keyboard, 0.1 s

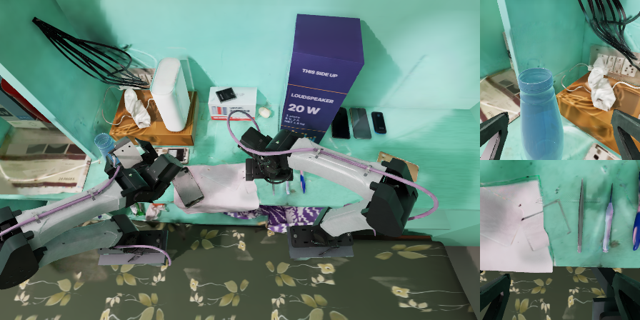R 97 732 339, 1 98 22, 100 -1 0, 89. L -340 648 376, -65 10 75, 75 0 66, 89. Camera 875, 1 88 47, 100 -1 0

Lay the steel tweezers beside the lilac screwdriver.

R> w1
